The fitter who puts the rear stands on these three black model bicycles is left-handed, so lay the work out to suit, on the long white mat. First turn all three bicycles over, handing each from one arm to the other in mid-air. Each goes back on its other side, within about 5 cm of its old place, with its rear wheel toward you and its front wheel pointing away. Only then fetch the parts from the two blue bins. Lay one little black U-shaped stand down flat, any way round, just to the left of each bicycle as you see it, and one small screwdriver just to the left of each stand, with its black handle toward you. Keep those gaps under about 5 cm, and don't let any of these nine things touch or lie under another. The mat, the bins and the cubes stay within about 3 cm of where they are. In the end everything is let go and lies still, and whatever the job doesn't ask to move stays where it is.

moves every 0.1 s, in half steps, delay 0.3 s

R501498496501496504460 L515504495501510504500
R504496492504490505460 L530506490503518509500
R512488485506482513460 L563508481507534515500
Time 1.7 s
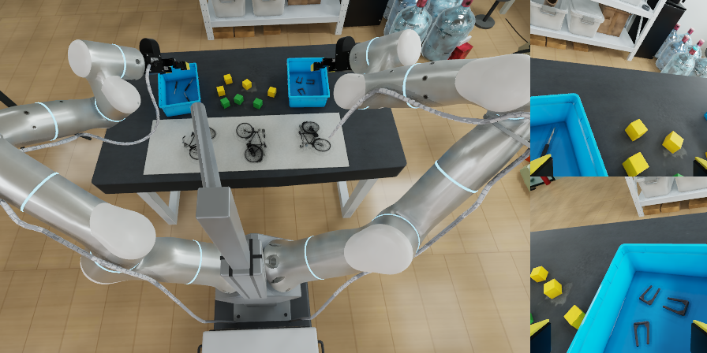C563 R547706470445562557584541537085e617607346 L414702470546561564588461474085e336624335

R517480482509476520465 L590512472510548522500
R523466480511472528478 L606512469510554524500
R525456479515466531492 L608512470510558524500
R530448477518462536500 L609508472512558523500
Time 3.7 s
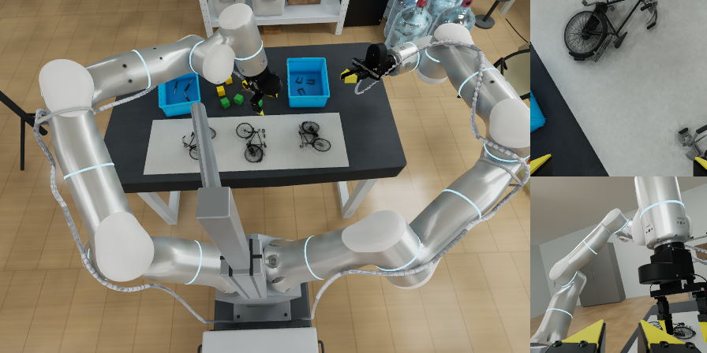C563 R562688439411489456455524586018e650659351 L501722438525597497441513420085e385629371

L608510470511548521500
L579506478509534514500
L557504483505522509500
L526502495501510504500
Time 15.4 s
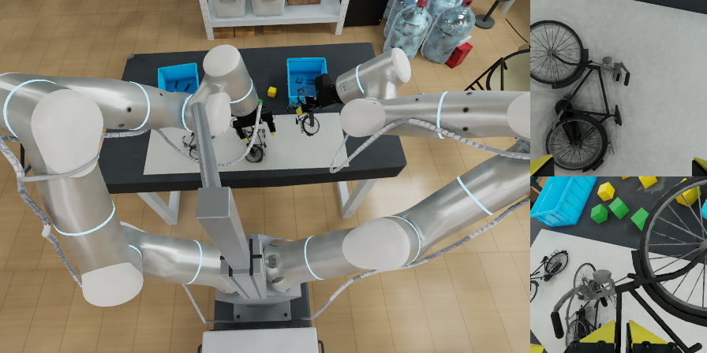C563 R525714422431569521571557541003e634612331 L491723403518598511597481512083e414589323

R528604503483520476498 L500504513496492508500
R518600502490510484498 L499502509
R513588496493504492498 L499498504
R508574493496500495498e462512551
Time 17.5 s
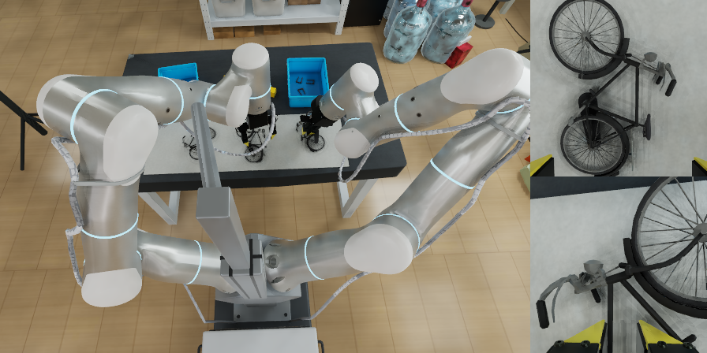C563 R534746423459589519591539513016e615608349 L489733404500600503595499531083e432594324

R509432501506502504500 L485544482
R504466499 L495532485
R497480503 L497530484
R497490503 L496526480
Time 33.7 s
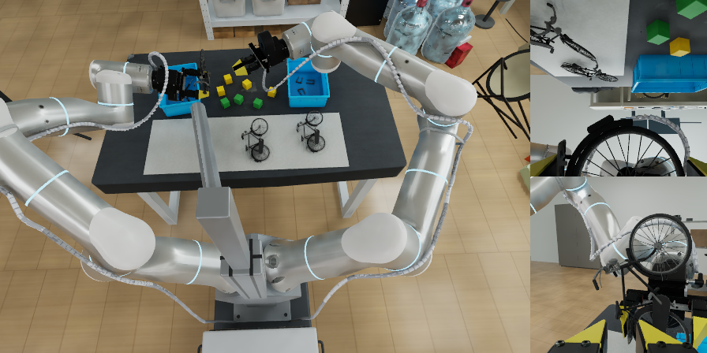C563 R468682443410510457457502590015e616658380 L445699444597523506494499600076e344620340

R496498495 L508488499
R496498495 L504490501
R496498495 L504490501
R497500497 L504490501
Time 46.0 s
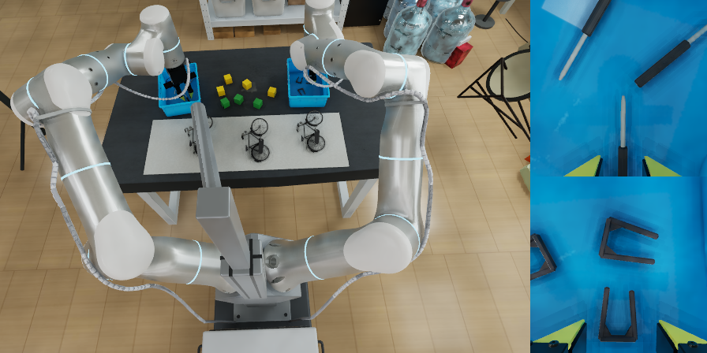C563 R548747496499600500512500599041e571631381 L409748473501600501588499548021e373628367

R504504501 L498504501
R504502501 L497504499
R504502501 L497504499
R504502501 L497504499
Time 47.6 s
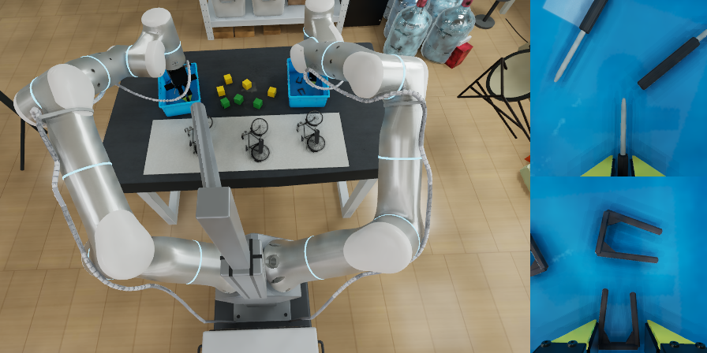C563 R548750496500600500512500599026e571632382 L408750473500600500588500548006e374630368

L501502496
L501502496
L501502496
L501502496
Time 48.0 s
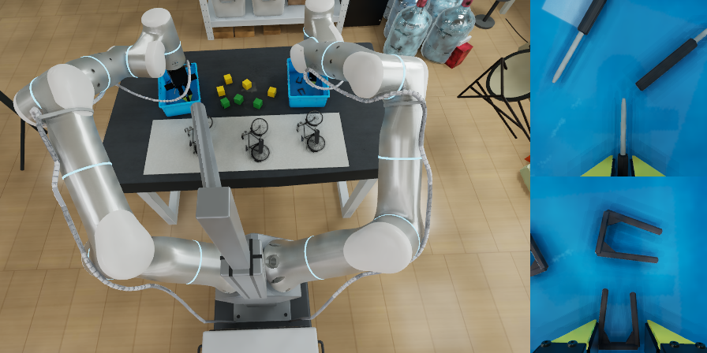C563 R548750496500600500512500599026e571632382 L408750473500600501588500548006e374629368

L501502496
L501502497
L501502497
R500480500 L501484496
R500458500 L501466496
R497410503 L501420502
R494370508 L500384506
R470358493505510503490 L497364497504504499495
R448364471506520504490 L492364477504508501495
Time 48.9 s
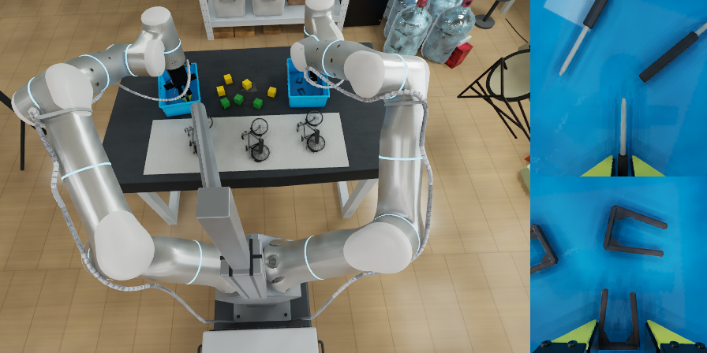C563 R549747494501600498512502599026e571630381 L408747471500600499588501548006e374627367

R423410433502526506490 L481404432504514501495
R411448410499534504490 L476442396504522499495
R407480394497534503490 L470478369497526499495
R405490393497534503490 L469492363497526499495
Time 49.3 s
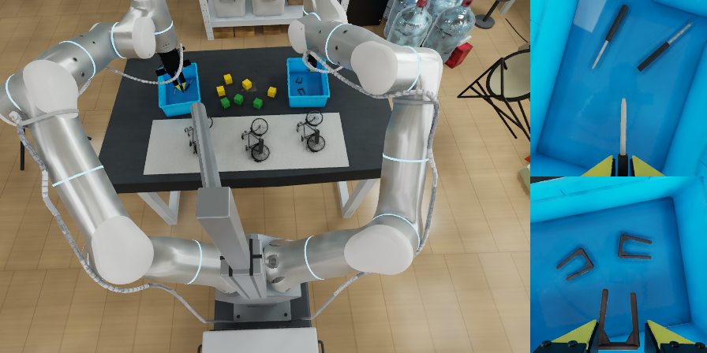C563 R544725490499600499525501597026e571619373 L408725467499600500590501544006e372617357

R407490394497536503490 L471496364499524498495
R408490396497536503490 L473496363499524498495
R405488395499534503490 L473504363499524498495
R405490395499534503490 L474510365499526498495
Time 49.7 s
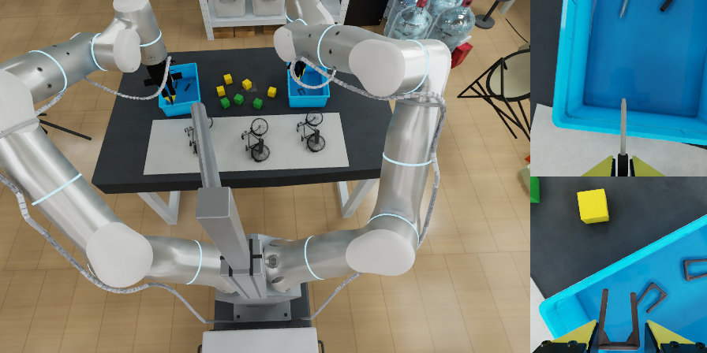C563 R526721471496600498552504585026e567607363 L402722444499600500597501526006e362607340

R407490392497534503490 L480546391499520498495
R407490394497536503490 L485578417499514498495
R406492397498536501490 L490598444496506499495
R405492395498534501490 L494602468
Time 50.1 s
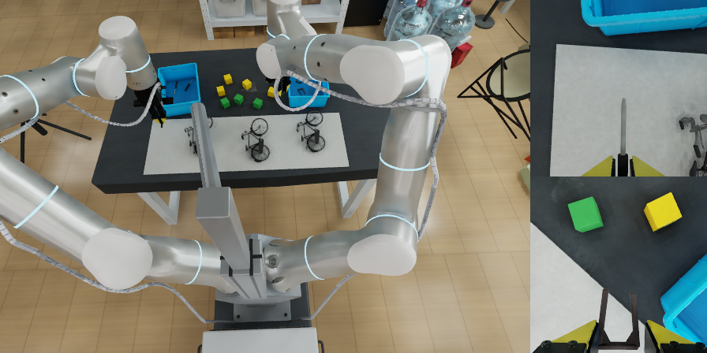C563 R509721451493600497575507566026e560600353 L397724421499600501600500508006e352603323

R405494393499534503490e466476444 L498586488
R405494393499534503490e468478443 L500574487
R403500389497534503490 L499550492
R402502392499534503490 L500534494
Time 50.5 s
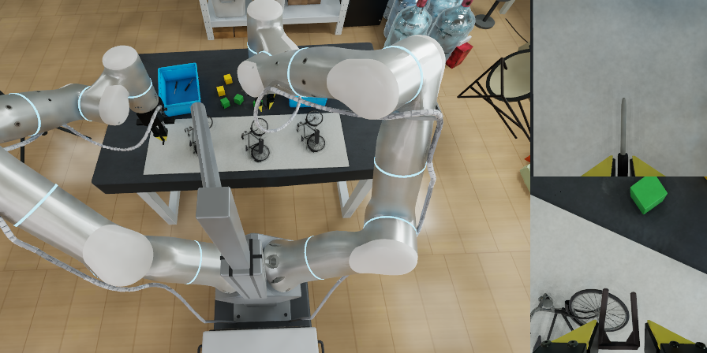C563 R491720431490599498592510539026e552594342 L395741413500600501600500504006e350605323

R411534405499526503490 L499516498
R419566417500520500490 L500506500
R453596448499510498490
R474606473
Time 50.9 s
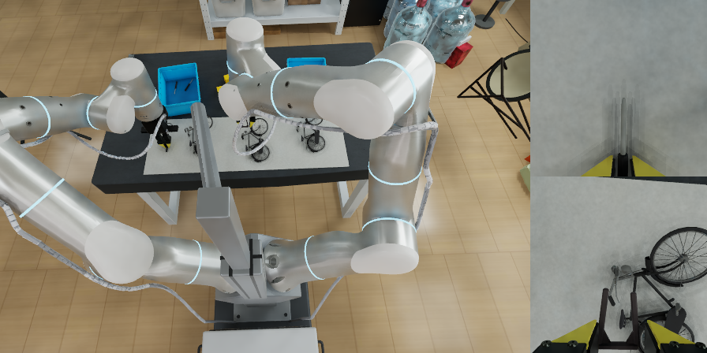C563 R473721412486599499598514511026e544592333 L395750412500600500600500503006e351607330

R487594487
R492582490
R491554492
R492536494
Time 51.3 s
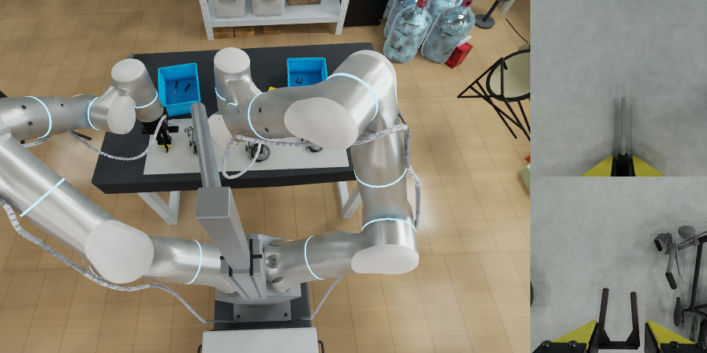C563 R464738405486599501599514503026e531596332 L395750412500600500600500503006e351608330

R491514499
R493504498
R491496499
R491496499
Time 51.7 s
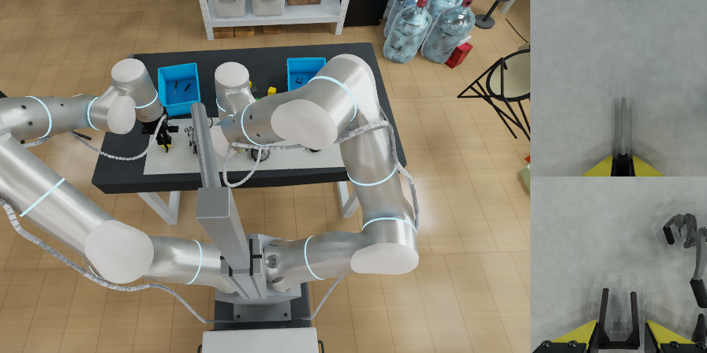C563 R464748404487599500599513503026e526601336 L395750412500600500600500504006e351608330

R493496498
R493498498
R496498499
R496498499
hold
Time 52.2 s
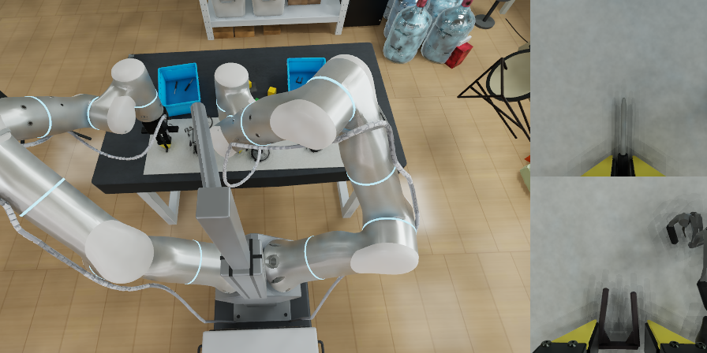C563 R464748404487599500599513504026e525601336 L395750412500600500600500504006e351608330

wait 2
R500498500500500500514 L500500500500500500514
R500500500500500500509 L500500500500500500509
R500500500500500500507 L500500500500500500505
hold
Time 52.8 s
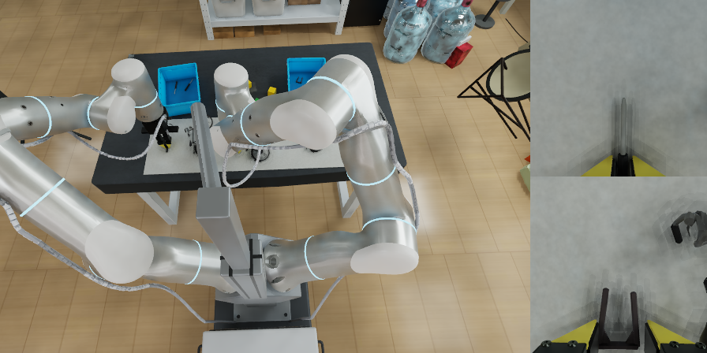C563 R463748404486599500599514504027e525601336 L395750412500600500600500504007e351608330

hold
hold
R503480501 L500480500
R504460501 L500460500
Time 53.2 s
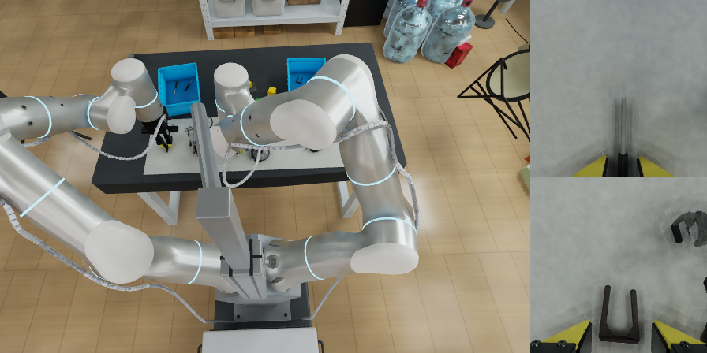C563 R463748404486599500599514504035e526601336 L395750412500600500600500504014e351607330

R510418505 L502414506
R517386507 L503380508
R538384538503498501500 L512372553508506497500
R558398565502494499500 L517384589508512497500
R579440591502494499500 L522428621506516500500
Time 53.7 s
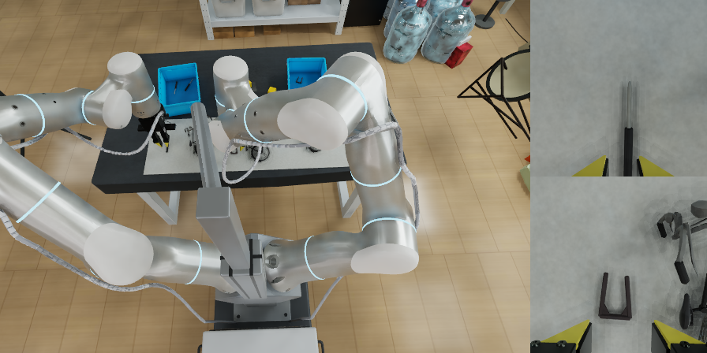C563 R465739402487599498599513504035e531597334 L394741409499600497600501504014e351605325

R589470607504494499500 L525464643506520500500
R600496608501494496507 L528496645502520499506
R600504608501494496507 L525506643500518500506
R598504608501494496500 L523508644500518500500
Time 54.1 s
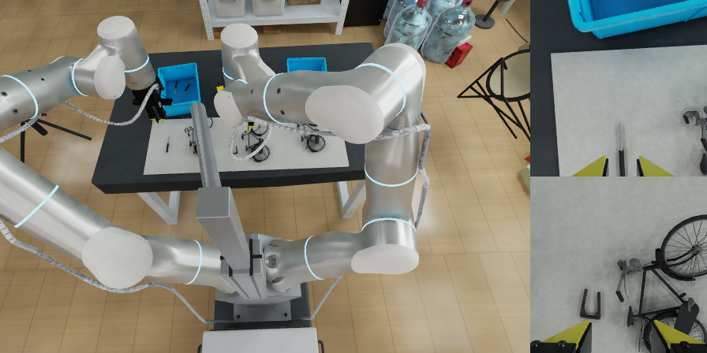C563 R476723414489599499599511512035e542592333 L396723426500600500600500495014e353604326

R598504608501494496500 L526508647500518500500
R596504609501492496500e540528562 L526508647502518499500
R598504608501492496500e540530562 L529508649502518499500
R597504607501494497500 L527506637502516499500
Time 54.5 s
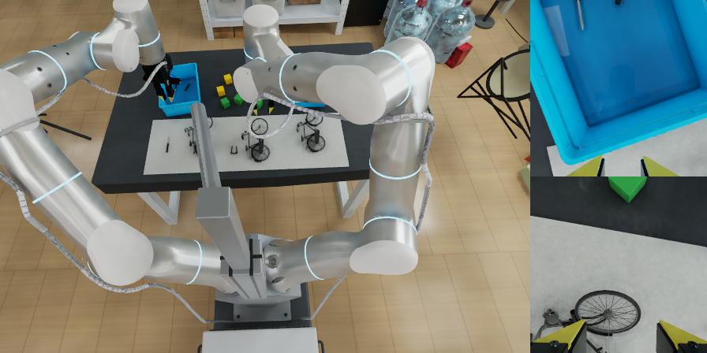C563 R494723434493600499598507520041e549595343 L399724452500600499598500480019e363611346

R598504608501494497500 L526506628504514499500
R600504608501492496500 L521504594504510499500
R598506608503492495500 L518504566502506499500
R588508599503494495500 L511502532
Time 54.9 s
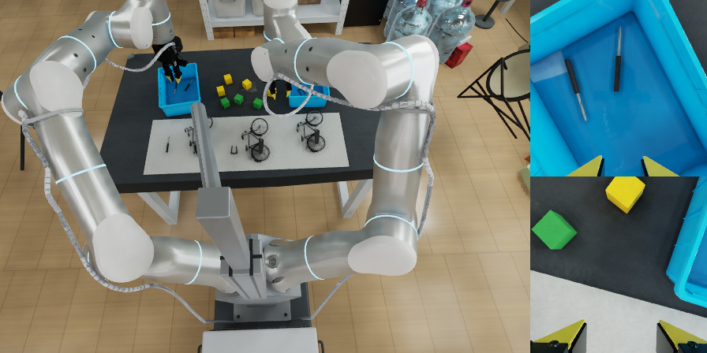C563 R511723453496600499596504529041e555601354 L403725478499600499595500468019e374624364

R583508590501494496500 L510500516
R560506566 L508500504
R541504547502500499500 L506500500
R520504523 L506500500
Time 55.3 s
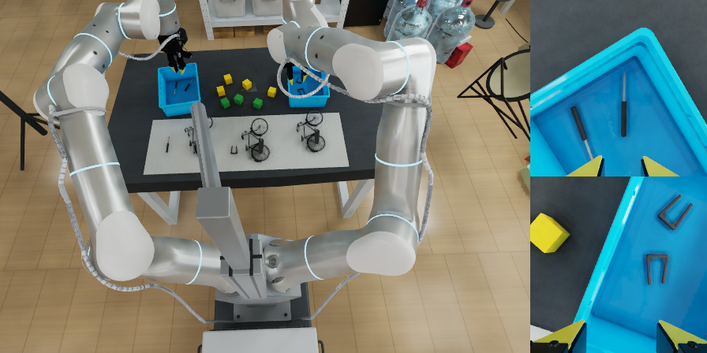C563 R528724472499600499593501537041e559608364 L405725489499600500593501464019e381632372

R509504508 L506500500
R504504501 L504500499
R502504499
R502502499
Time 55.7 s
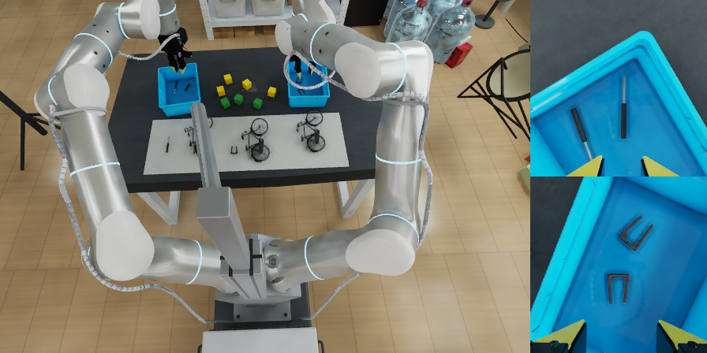C563 R535724480499600500593501537041e561613368 L405725489499600500593501464019e381633372

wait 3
R498518507 L502518506
R496536512 L504536511
R494574519 L505574515
R491600522 L508600518
R494602513 L505602509
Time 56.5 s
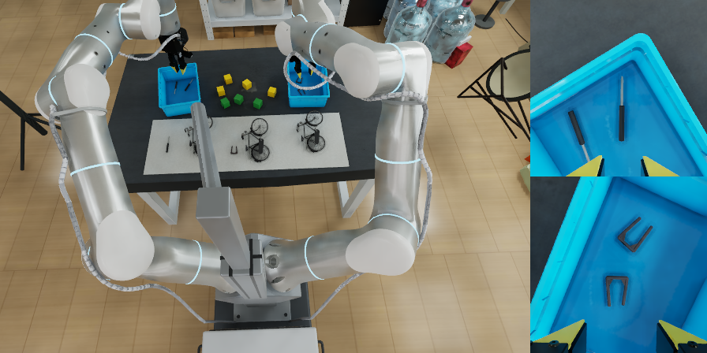C563 R535725481500600500593500538041e561614369 L405726489500600500593500464019e381633373

R498590501 L503590501
R497558499 L500558500
R499538498 L499538498
R497522499 L500522500
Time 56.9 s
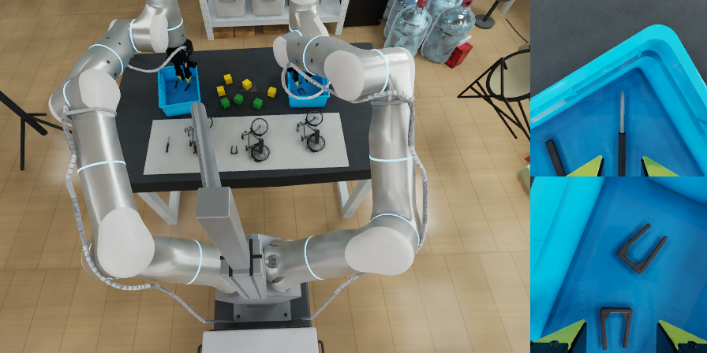C563 R534742485500600500593500538041e557623376 L406743493500600500593500464019e382642378

R497514499 L500516500
R497506499 L500508500
L498504501
R499502498500500500460 L498502501500500500480
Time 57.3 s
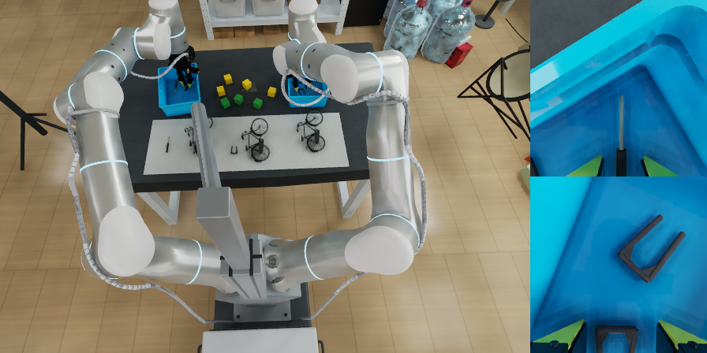C563 R534749485500600500593500538041e556627378 L407749493500600500593500464019e382645379

R499502498500500500460 L498502501500500500480
R499502498500500500473 L498502501500500500492
R499502498500500500474 L498502501501500502495
R499502498500500500474 L498502501500500500495
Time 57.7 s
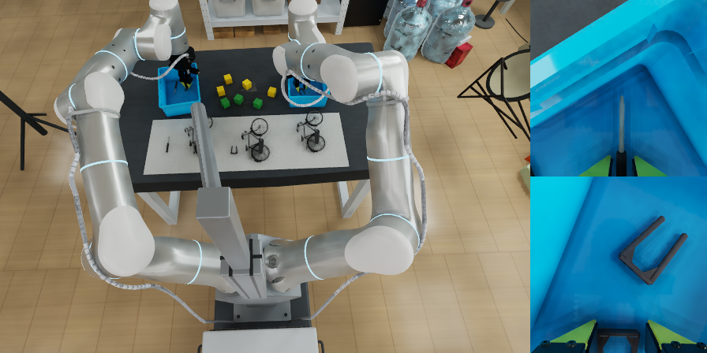C563 R534750485500600500593500538027e556627378 L407750493500600500593500464007e382646379

R499502498500500500474 L498502501500500500495
L500502500
L499502498
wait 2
R499482498 L499480498
R499464498 L499458498
R499418503 L501410504
R498382507 L500372506
R491364492504504501490 L511360488504496501495
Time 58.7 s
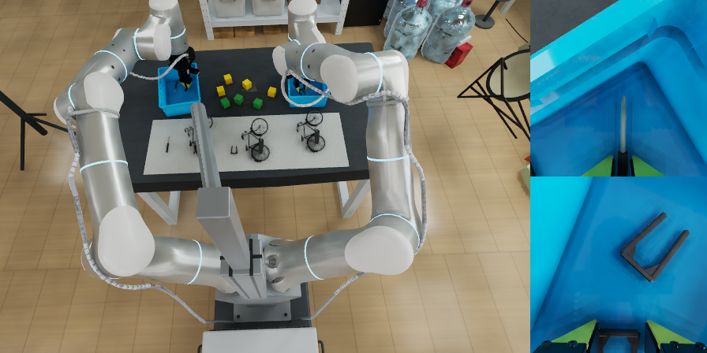C563 R534749484500600500593500538026e556627378 L406750492500600499593500464006e382646379

R486364471506508500490 L521366461506492500495
R477406425504512501490 L540416417503490501495
R472446391503516501490 L552458385501488502495
R473480363498516501490 L560490364498490501495
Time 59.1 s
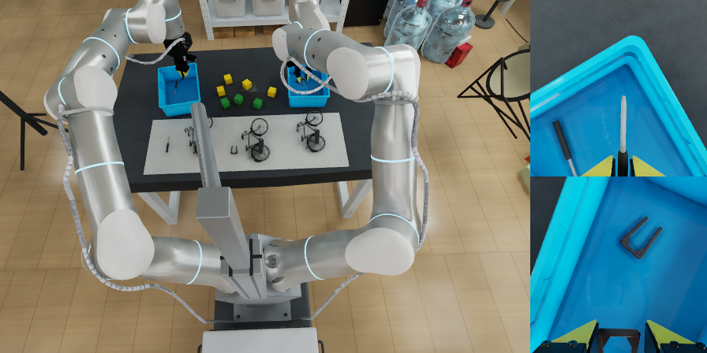C563 R533730481501600499593500535026e558617371 L409729489500600499594500466006e382635374

R474494359497516499490 L560498359498490501495
R474496359497516499490 L558500360496488501495
R474496361499516498490 L559500362496488501495
R473502363500516500490 L558500364498488501495
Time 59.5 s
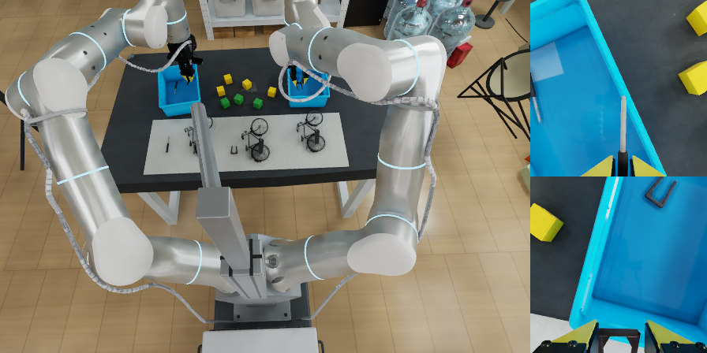C563 R527721462500600501597500523026e560602356 L420721470500600502597500476006e378618361

R473508363500516500490e514456422 L558500364500488500495e474458435
R481546386497512499490e497478454 L560500364500488500495
R486578408497508499490 L565498366497490499495
R498600444497506497490 L571498366499492498495
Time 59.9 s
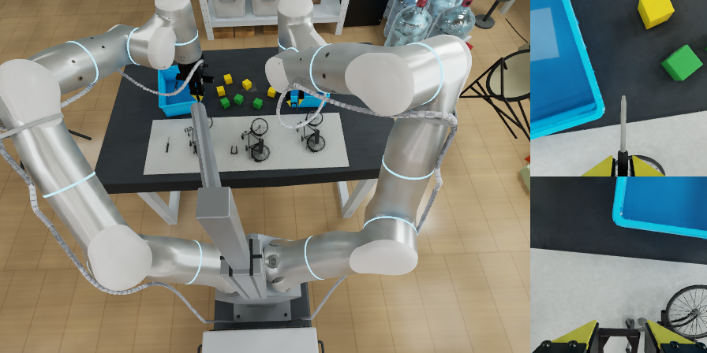C563 R521721436500600501600500509026e560592342 L432721445499600501599501488006e374607348

R504602469 L570502369500490500495
R507588489 L558536379498492501495
R508576491 L549566395500494500495
R503552495 L521596432
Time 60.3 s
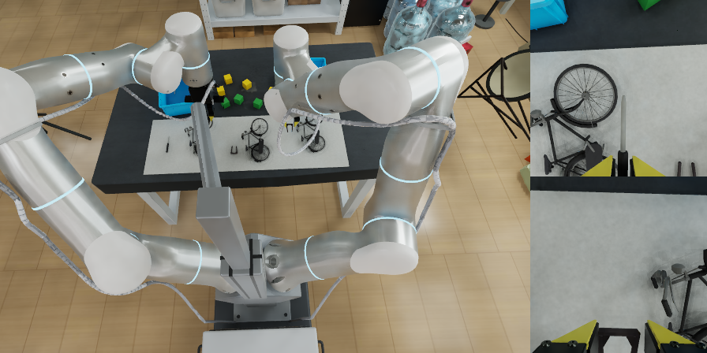C563 R518735423500600501600500504026e556591339 L444722420500600500600500499006e372602339

R503536495 L502612461
R501518497 L490602484
R499506498 L490588489494498502494
L494560494
